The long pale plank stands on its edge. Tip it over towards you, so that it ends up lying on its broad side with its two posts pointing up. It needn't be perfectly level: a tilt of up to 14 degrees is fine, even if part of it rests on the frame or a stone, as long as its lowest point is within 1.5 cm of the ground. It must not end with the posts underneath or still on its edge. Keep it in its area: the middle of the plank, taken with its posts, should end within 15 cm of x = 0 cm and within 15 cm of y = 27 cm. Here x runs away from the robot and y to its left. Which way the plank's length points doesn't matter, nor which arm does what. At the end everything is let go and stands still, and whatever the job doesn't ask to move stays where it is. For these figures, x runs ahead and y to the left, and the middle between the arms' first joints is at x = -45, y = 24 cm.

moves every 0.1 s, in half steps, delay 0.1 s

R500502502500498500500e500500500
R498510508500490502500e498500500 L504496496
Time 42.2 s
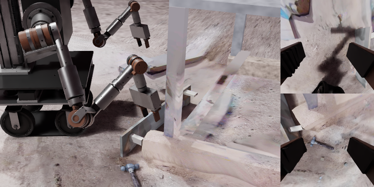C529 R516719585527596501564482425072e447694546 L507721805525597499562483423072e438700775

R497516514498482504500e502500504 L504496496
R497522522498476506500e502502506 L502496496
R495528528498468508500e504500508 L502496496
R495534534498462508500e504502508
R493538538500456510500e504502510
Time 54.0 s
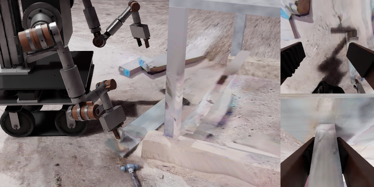C529 R475784637535590475559500581028e431708580 L507721805525597499562483423072e438700775

R494506504
R494506504
R496506504
R496506502
R496504502
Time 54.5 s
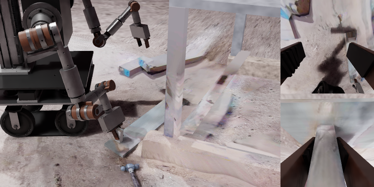C529 R474787638535590475559499581028e430709582 L507721805525597499562483423072e438700775

R498502502
R500504502
R498504502
R498502502
R498504502
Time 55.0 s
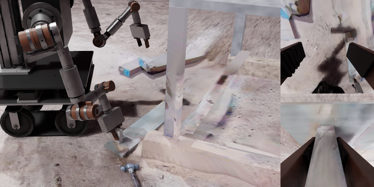C529 R473788638535590475559499581027e429709582 L507721805525597499562483423072e438700775

R498504502
R498504500
R498504502
R498504502
R498504502
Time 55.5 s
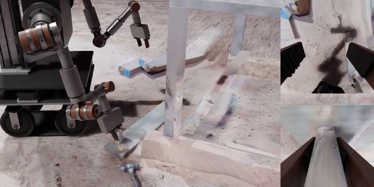C529 R472789638535590475559500581028e429709583 L507721805525597499562483423072e438700775

R498504500
R498504500
hold
hold
hold
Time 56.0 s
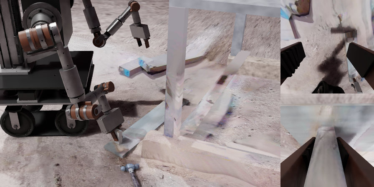C529 R472789638535590474559500581028e429709583 L507721805525597499562483423072e438700775

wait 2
R500498500500498500540
R500498502500498500540
R500486500498496502524
R502472498498498502505
R510440496
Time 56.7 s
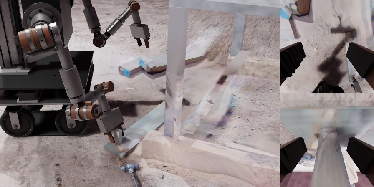C529 R471788639534590474559500581071e429709582 L507721805525597499562483423072e438700775

R514414493
R525412487
R531414483
R529434483
R527454485
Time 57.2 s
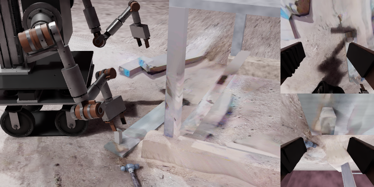C529 R476767636534591475559500581072e435707579 L507721805525597499562483423072e438700775

R514476493
R504494498
hold
hold
hold
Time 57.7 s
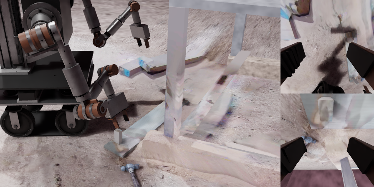C529 R479762635534590475559500581072e438706578 L507721805525597499562483423072e438700775

hold
hold
hold
hold
hold
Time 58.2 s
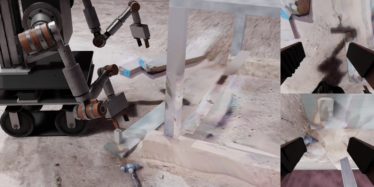C529 R479762635534590475559500581072e438706578 L507721805525597499562483423072e438700775

hold
hold
hold
hold
hold
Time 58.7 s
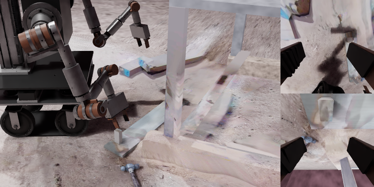C529 R479762635534590475559500581072e438706578 L507721805525597499562483423072e438700775

done
